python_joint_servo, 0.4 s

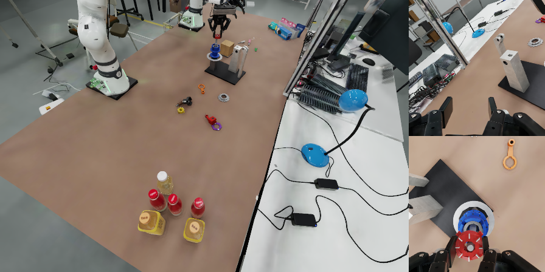R joints 45 22 5 -92 -4 115 103, 437 -21 253, 0 -1 -100, -78 -62 1, 40. L joints -90 -32 68 -147 156 165 -96, 478 261 291, 72 -50 -48, -69 -59 -42, 54. Camera 834 -1081 767, -20 53 -83, 89 44 6
right.servo_j([0.781, 0.388, 0.092, -1.607, -0.070, 2.001, 1.806])
right.gripper.move(0.040)
left.servo_j([-1.565, -0.567, 1.186, -2.559, 2.723, 2.877, -1.680])
left.gripper.move(0.054)

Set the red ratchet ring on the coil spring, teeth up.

right.servo_j([0.781, 0.403, 0.091, -1.670, -0.075, 2.089, 1.810])
right.gripper.move(0.000)
left.gripper.move(0.053)
